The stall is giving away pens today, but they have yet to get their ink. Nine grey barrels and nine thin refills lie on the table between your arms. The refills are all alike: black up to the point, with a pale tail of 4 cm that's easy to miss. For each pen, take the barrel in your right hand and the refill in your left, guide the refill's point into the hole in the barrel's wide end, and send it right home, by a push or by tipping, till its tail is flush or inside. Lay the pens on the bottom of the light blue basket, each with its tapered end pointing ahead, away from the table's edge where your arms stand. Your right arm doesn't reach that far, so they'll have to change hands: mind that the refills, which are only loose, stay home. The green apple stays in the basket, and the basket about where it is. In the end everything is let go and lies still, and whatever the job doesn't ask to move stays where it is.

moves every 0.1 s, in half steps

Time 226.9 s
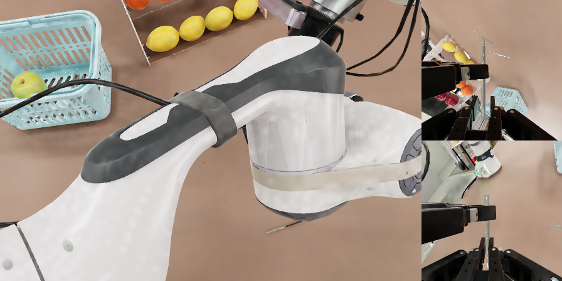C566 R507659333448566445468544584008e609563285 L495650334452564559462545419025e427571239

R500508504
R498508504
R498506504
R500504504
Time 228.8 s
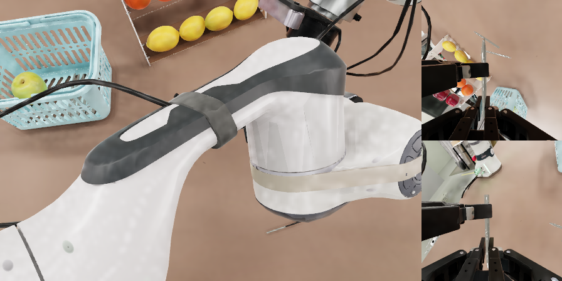C566 R506660333449566444467545583008e609564286 L495650334451564559462545420010e427571239

R500498500501500498521
R523496513501500498519 L478486501499498497490
R546492525503500499511 L457472503
R538526566526488492500 L408464513502484481490
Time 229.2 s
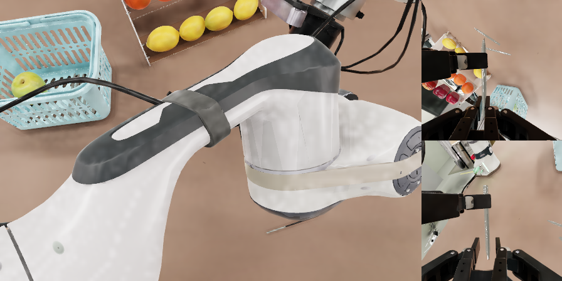C566 R508660335449566445468544584028e610564286 L493649335451563560462546420010e426570239

R525560599549476485500 L366462519503472464490
R486596623569460479500 L333488530505452441490
R446624634578452474500 L314516532502438424490
R439604595555462481500 L362538514496452437490e339398585
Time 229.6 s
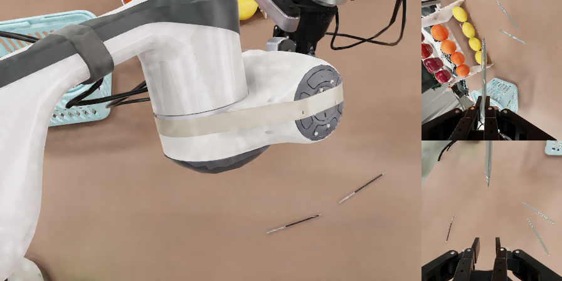C566 R511671352468588464458520588028e605568289 L468640344453569556495561421010e408555241

R430614600552458477500 L394550500488460444490e358424581
R455582576533470484500 L423556491489462451490
R454596602545464479500 L413540507496452450490
R463572578533472486500 L428524513502456457490
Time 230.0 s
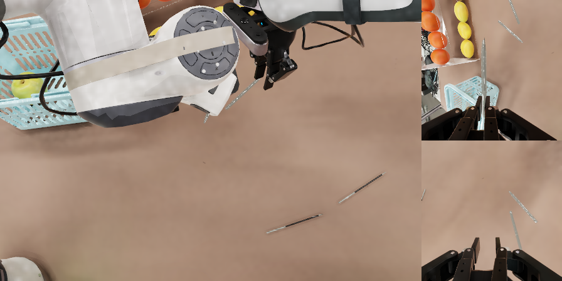C566 R505683363483597480445507583028e594579292 L452649344461583541526552419010e391546249

R456600588539466478500 L399514529502436448490
R448626595541460472500 L373504543501418439490
R454640582535466476500 L343496556498402436490
R458648560523474484500 L328492565496392437490
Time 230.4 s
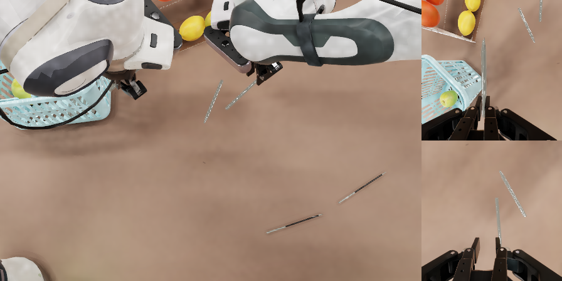C566 R501698373498600496434501575028e584592294 L431655349472594520569534436010e386545247

R470612537512484492500 L326492564489390442490
R482568529506490496500 L333494563483388446490
R489528524504492500500 L341492564480400458490
R490506517502494501500 L349492561476412465490e459490576
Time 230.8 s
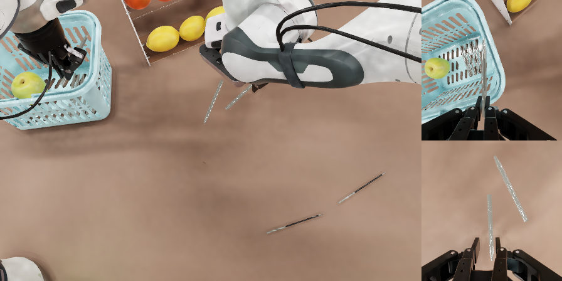C566 R499708377500600500431500573028e580603296 L402659356490599500597510479010e381544251

R492502507502494501500 L369488557480438476490
R495508502500494500500 L385480560487458481490
R499514497 L404500557494474489490
R500514496 L413520555499488493490
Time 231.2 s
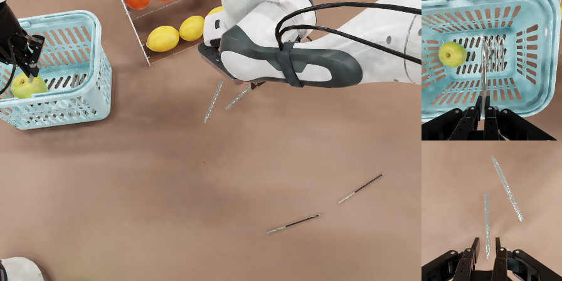C566 R498708378500600501430499571028e580604296 L382663361499599489600501502010e375543261

R500510496 L443560544
R499504497 L468594542506500496490
L488620536508502497490
R499496497 L497634531507500499490
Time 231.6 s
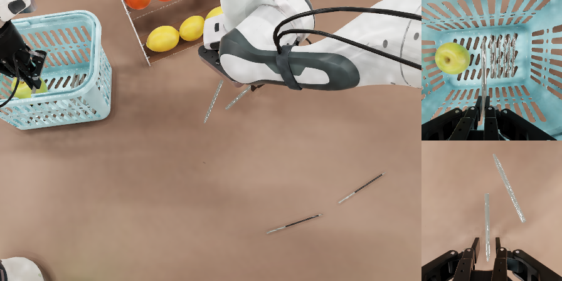C566 R498709378500600501429500570028e579605296 L377680362500599488600500501010e370545273

R499496497 L497636531507498499490
R499498497 L498634534509496500490
R501498498 L496608538509494500490
L493584539509494500490
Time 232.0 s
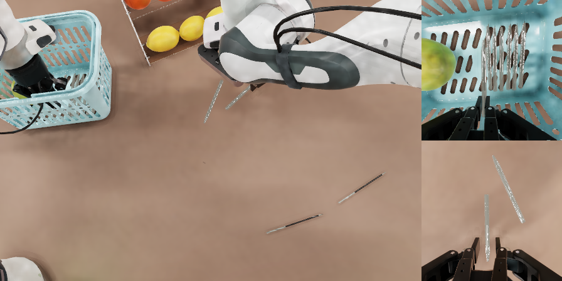C566 R498709377500600500429500571028e579605296 L378702361500599487600500500010e362550289

L494554543509494500490
L492534547509494500490
L492508547509494500491
L492494547510494502491
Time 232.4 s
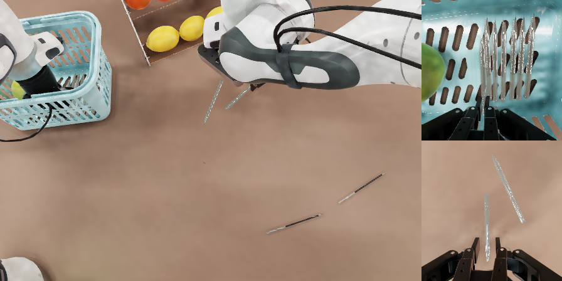C566 R498709377500600500429500571028e579605296 L378710361501599487600499500009e359554296

R500500500 L500500500500500500491
hold
L500498500
L500496500
L498494499
L498492499
L498490499
L497488501
L497486501
L497484501
L497482501
L497480501
L497480503
L497478503
L492470512503498499491
L490460522504496500491
L487464534506494501491
L484466545509492500491
L484466545509492500491
L484466545509492500491
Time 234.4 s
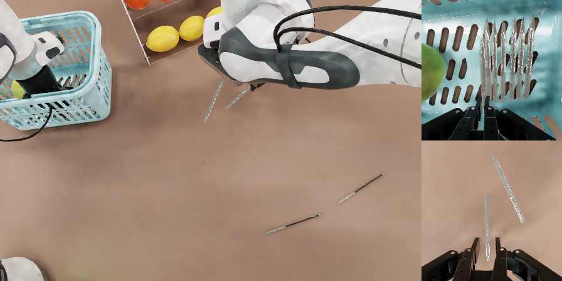C566 R498709377500600500429500571028e579605296 L378709361500599487600500500009e360554296

L485468544509492500491
L485468542509492500491
L488470536508494501491
L492476523506496501491
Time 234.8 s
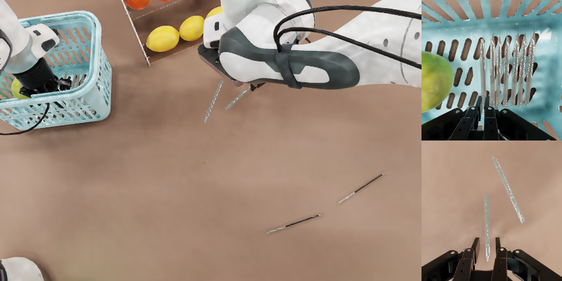C566 R498709377500600500429500571028e579605296 L376707366501600490600499503009e359554296

L496484509
L498492499
L501498494
L501502492
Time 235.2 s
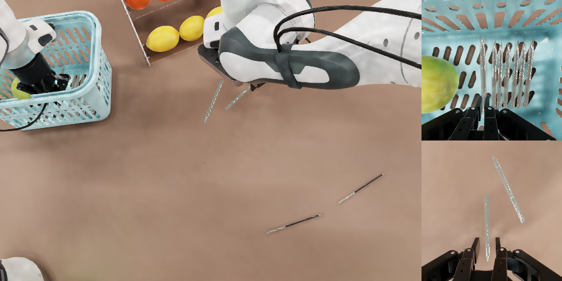C566 R498709377500600500429500571028e579605296 L376705367501600492600500504009e360553294

L502504490
L502504490
L501502492
L502500496
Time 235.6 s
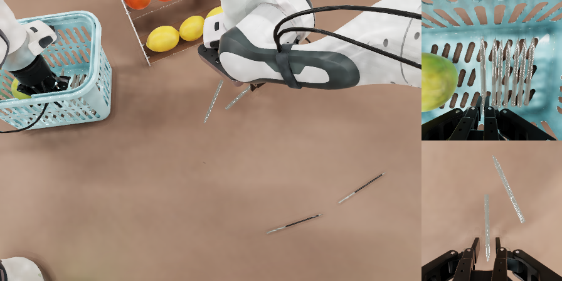C566 R498709377500600500429500571028e579605296 L376706366501600491600500504009e360553294

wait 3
L502504501
L503508499
L503512499
L504516500500502500491
L504518502
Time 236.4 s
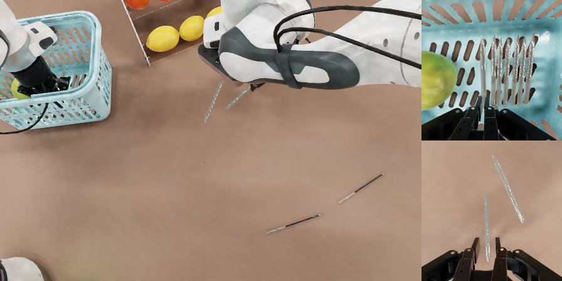C566 R498709377500600500429500571028e579605296 L376706366501600491600500503009e360553294

L503518503
L502518505
L501516507
L501516507
L500516509
L500516509
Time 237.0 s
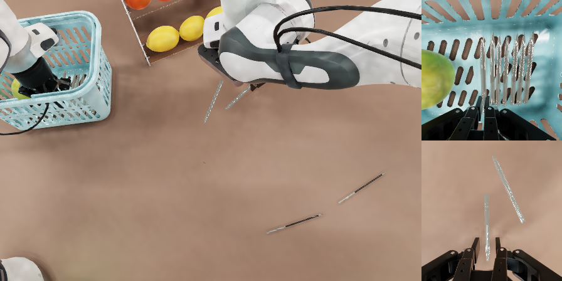C566 R498709377500600500429500571028e579606296 L376706365501600490600499503009e360553295

L500514509
L499512508
L499506508
L499502508
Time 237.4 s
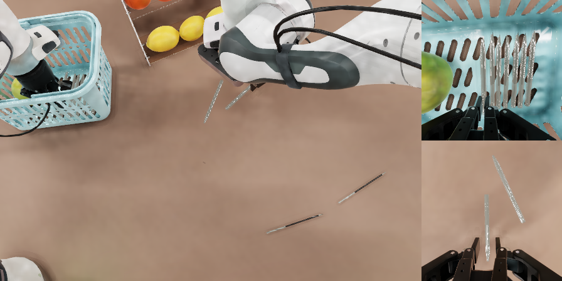C566 R498709377500600500429500571028e579606296 L376708365501600491600499502009e359554296

L501498507
L502496505
L501498503
hold
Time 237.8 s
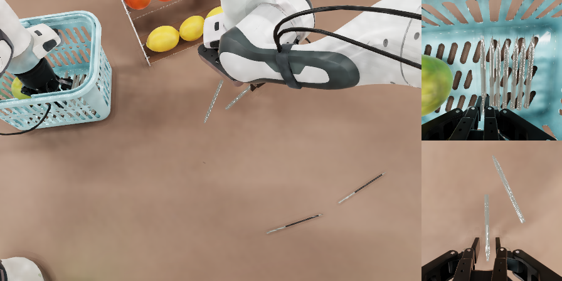C566 R498709377500600500429500571028e579606296 L377708366501600492600499503009e359554297

hold
hold
hold
L499498497499500502514
L499498497499500502507
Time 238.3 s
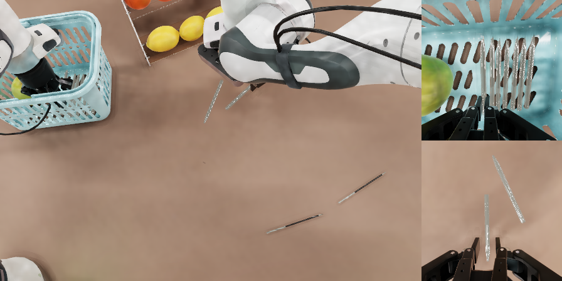C566 R498709377500600500429500571028e579606296 L376708366501600492600500503013e359554297

L499498497499500502507
hold
L499470497
L499442497
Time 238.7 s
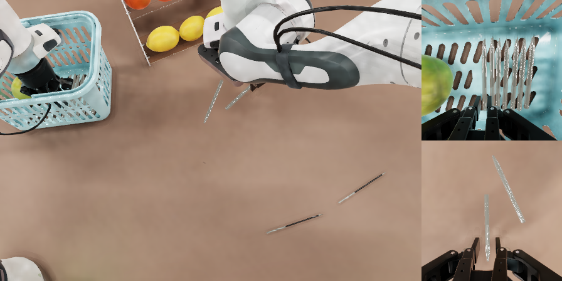C566 R498709377500600500429500571028e579606296 L376708366500600491600500503015e360554295

L499388497
L502340496
L499304493
L497288488
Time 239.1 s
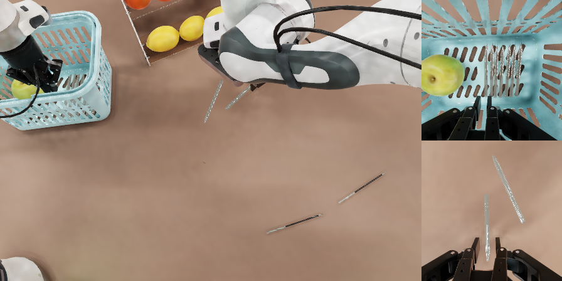C566 R498709377500600500429500571028e579606296 L377693368500600491600500505015e364549286

L510292474501510498500
L527302464501514498500
L575358435502526496512
L620410414502538495512
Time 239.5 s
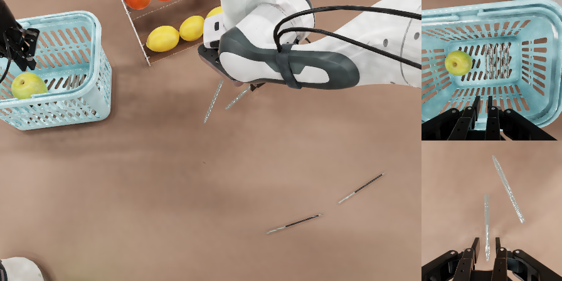C566 R498709377500600500429500571028e579606296 L382662365499600492600501499022e374543263

L653464396501546492509
L663498383501548494500
L656522380502548495500
L650534383502548495500
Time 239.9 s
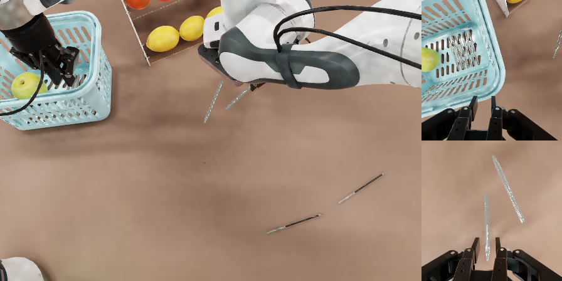C566 R498709377500600500429500571028e579606296 L408659350499600492597499476028e380544251

L644546390505548494500
L642554400507548494500
L642562404507548494500e503502488
L643564407505548494500e504500511
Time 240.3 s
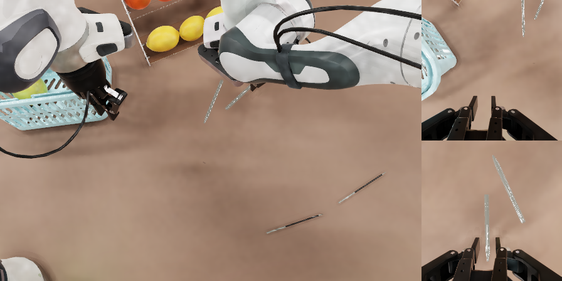C566 R498709377500600500429500571028e579606296 L428665336497600493590499457028e381544245

L647568408503546493500
L652570411501544492500
L655572410501542492500
L659572412501542494500
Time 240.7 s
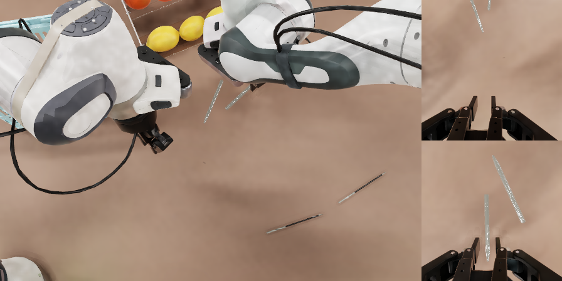C566 R498709377500600500429500571028e579606296 L451675320497600498575501434028e383544251

L665570412499544493500
L672568411497542492500
L679568410493542490500
L683570405489540491500
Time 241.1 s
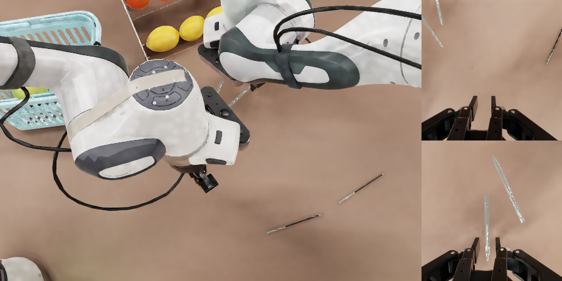C566 R498709377500600500429500571028e579606296 L473683308496600504557506418028e387547270

L685574402486540492500
L681578400485540493500
L669584408488538497500
L657590415491536500500
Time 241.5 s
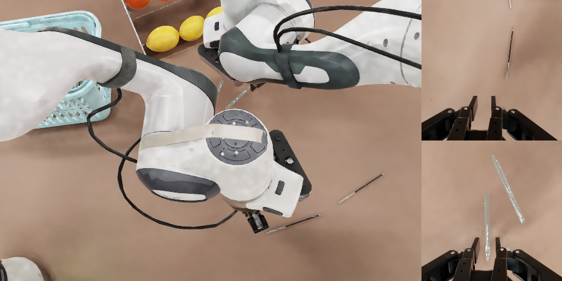C566 R498709377500600500429500571028e579606296 L497693293500600502538501408028e400558290

L616600443495526502500
L579610466495516502500
L545582488497508503500
L526550501
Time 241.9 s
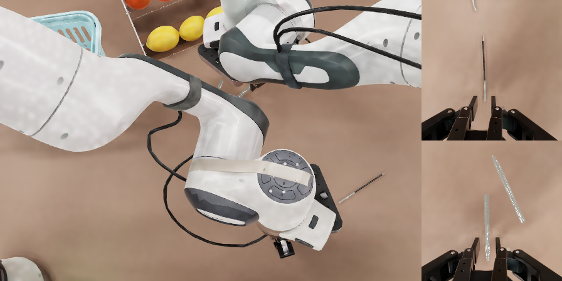C566 R498709377500600500429500571028e579606296 L508707286498600500529501404028e413571296

L519516506
L516496507
L513490506
L506492501
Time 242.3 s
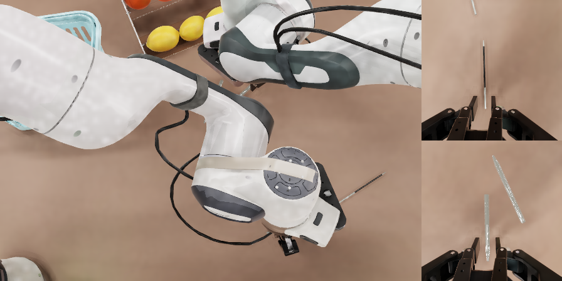C566 R498709377500600500429500571028e579606296 L510708287499600500530500405028e415573297

L501496498
L497498497
L495498496
L496498498
L496498498
L496498500
L496498498
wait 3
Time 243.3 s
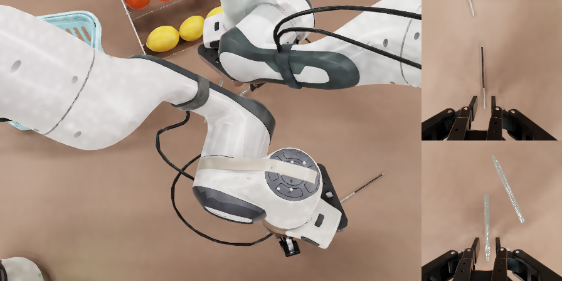C566 R498709377500600500429500571028e579606296 L510708287499600500529500404028e415573297

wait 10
R502508501 L496508498498498499500
R503512499 L496516500498496499500
R503514499 L497518501
R502516501 L500520500
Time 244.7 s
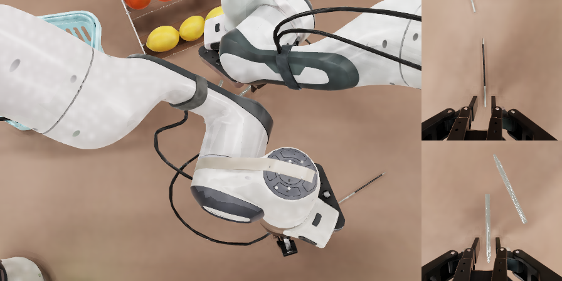C566 R498710377500600500429500571028e579606296 L509709287498600500529500404028e415573297

R499518502 L504524500
R498516504 L507524499
R498514505 L510524498
R495510506 L514524498500496496500
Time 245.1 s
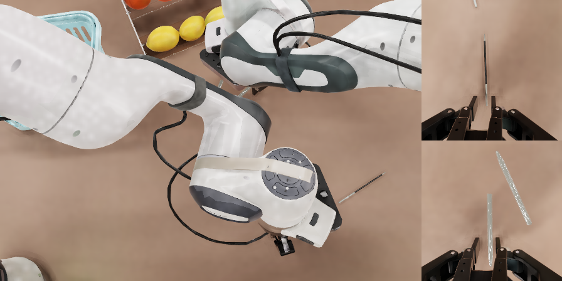C566 R499713376501600499429501571028e579607296 L508710287497600500529500404028e414573298

R494508508 L514524498500496496500
R494506508 L517524497500496496500
R494506508 L517526497500496496500
R494504508 L520524496500496496500
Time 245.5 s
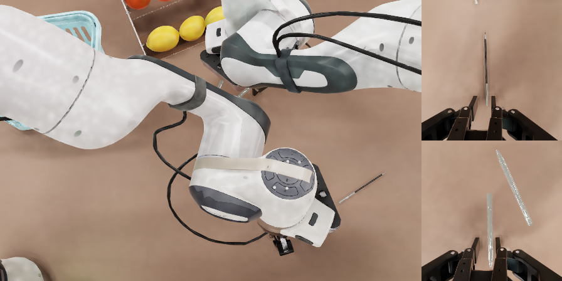C566 R499713376501600499429501571028e579607296 L507710288497600500529500404028e415573298

R494502508 L520522496501496494500
R494502508 L521520497501496494500
R494502508 L521520497501496494500
R495502506 L521520498501496494500
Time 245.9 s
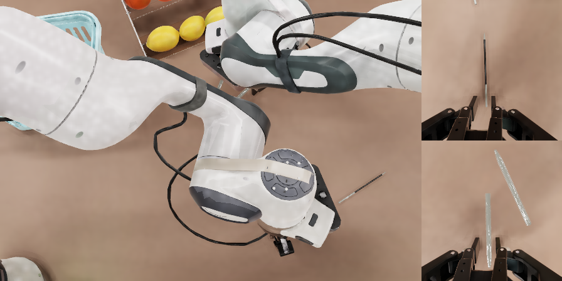C566 R498713377500600500429500571028e579608296 L508711287498600499530500405028e415574298

R498502504 L518518499
L513512499
L512506503
R500500500 L500500500500500500500
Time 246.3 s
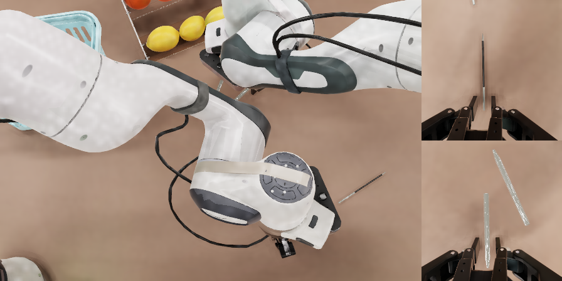C566 R498713377500600500429500571028e579608296 L508712287499600499531500405028e416574298

hold
hold
hold
R500500500500500500471 L498502499500500500474
R500500500500500500471 L498504499500500500474
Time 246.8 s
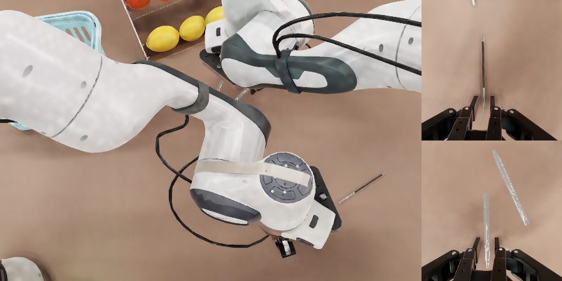C566 R498713377500600500429500571025e579608296 L509712287499600499531500405025e416574297

R500500500500500500475 L498502499500500500476
R500502500500500500484 L496502498500500500487
R500500500500500500492 L496500498
R500500500500500500492
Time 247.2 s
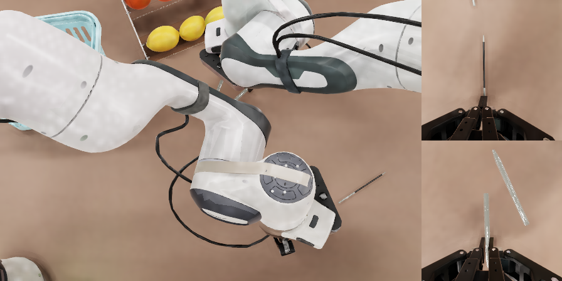C566 R498713377500600500429499571008e579607296 L509712287499600499531500405002e416574297

R503470497500502500492 L497472503
R505440494499504502492 L496444505501502503500
R534400465490522507492 L485398528511510509498
R564366432482540511492 L472354553520518520498
R604360391468558518492 L453328589532530532498
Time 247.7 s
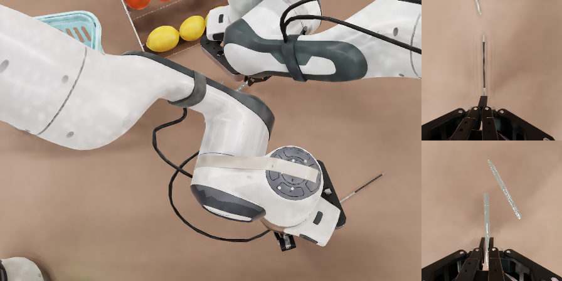C566 R499703377495600498437498577008e583598295 L508703291495600505527506404002e413570295

R634364359460568521492 L443318610540538542498
R662394327443568525492 L435322620541540549498
R687440291429562527492 L435330620540542553498
R703502265413546533492 L438336621538542557498
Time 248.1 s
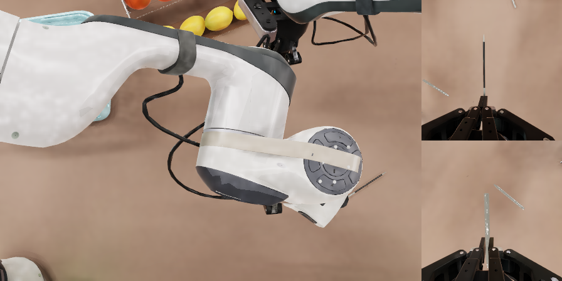C566 R510682368474595483461505592008e597575291 L501682306479595525509528404002e409562287

R707540256405532540492 L440342622536542560498
R649524293416520539492 L441344625535540564498
R579480345434516538492 L442344623532536565498
R523456401460508526492 L474384600525530557498
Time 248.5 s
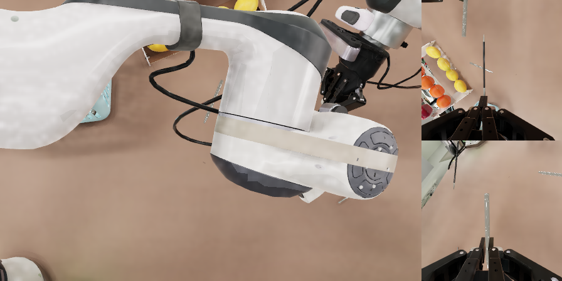C566 R536689339451570448469541586008e614567292 L493658327460576552477547414002e410561283

R493452438481504513492 L506424579517522549498
R489460457493500506492 L514462546508514536498
R493466466 L514488522500506524498
R500470471 L505500509494502517498
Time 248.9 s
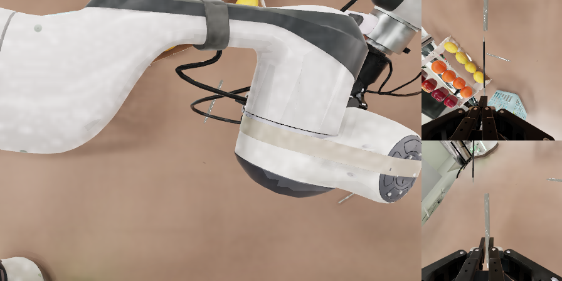C566 R534687336448566445467544584008e616566291 L494652334455566560465549420002e415564282

R506474476 L497494507494500513498
R506478481 L492486507495500511498
R507486485 L493482506495500511498
R505492494 L495486502496500509498
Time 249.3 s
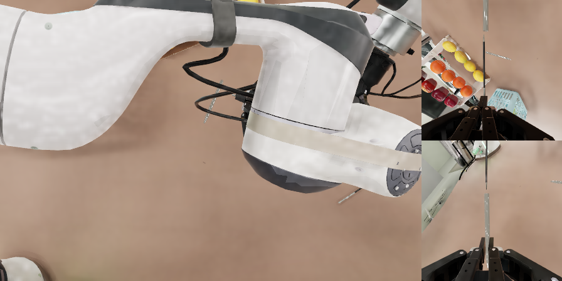C566 R534684333448565445467544584008e616564289 L494651335453565560463547420002e416565283

R503498497 L498494499498500505498
hold
R500504504 L500504496
R500504504 L499504497
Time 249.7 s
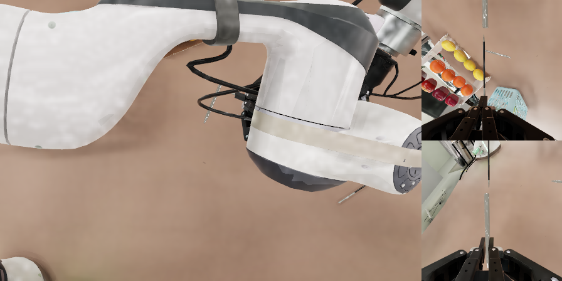C566 R535683332448565445468544584008e617563288 L494651335451564559462545419002e417566283

R498504504
R498504504
R497502503
R497502503
R497502503
R497502503
R497502503
R497502503
R497502503
R497502503
R497502503
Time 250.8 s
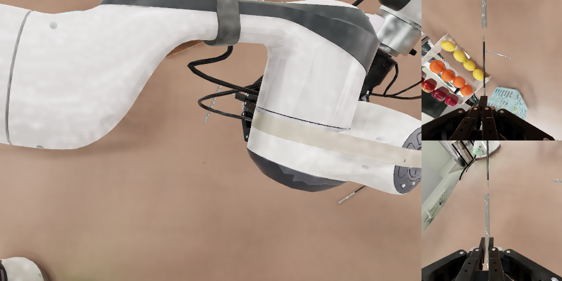C566 R535684333448565445468545583008e617563289 L494651335451564559462545419002e417566283

hold
hold
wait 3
R489492500
R478482501
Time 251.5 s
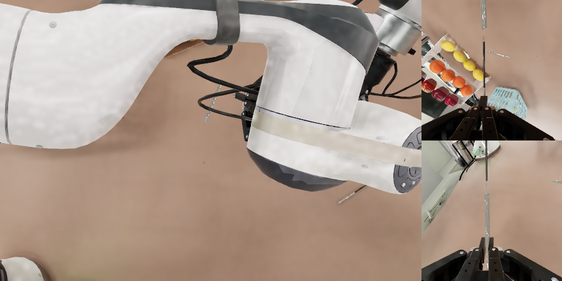C566 R534683333447565445467544583008e616564289 L494651335451564559462545419002e417566284

R479484502
R483488499
R492494499
R496498498
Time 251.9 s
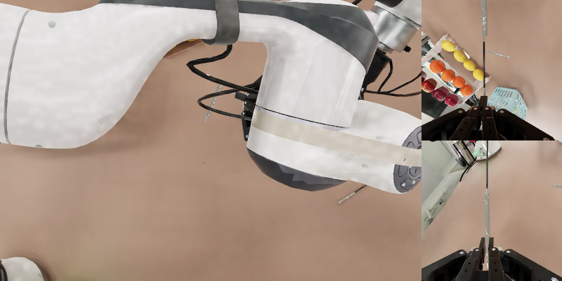C566 R532682333447565445466544583008e616564289 L494651335451564559462545419002e417566284

hold
hold
hold
hold
hold
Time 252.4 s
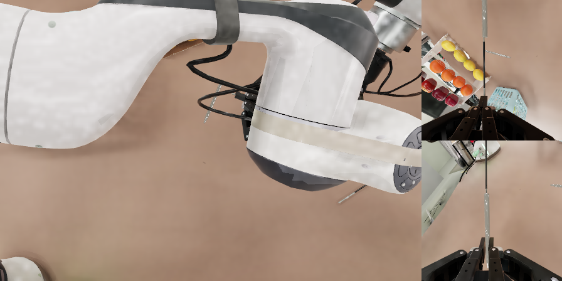C566 R532682333447565445467545583008e616564289 L494651335451564559462545419002e417566284

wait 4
R502496501
R502494501
R502494501
R502496501
R503496499
R503496499
R503496499
R503496499
R503496499
R503498499
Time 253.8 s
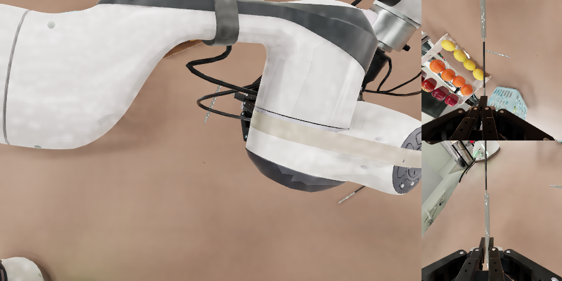C566 R531681333447565445467544583008e616564289 L494651335451564559462545419002e417566283

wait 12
R500498500
R496496498
R496496498
R496496498
R496496498
R496496498
R496498498
R496498498
hold
hold
hold
hold
R504504500
R509508500
R508506501
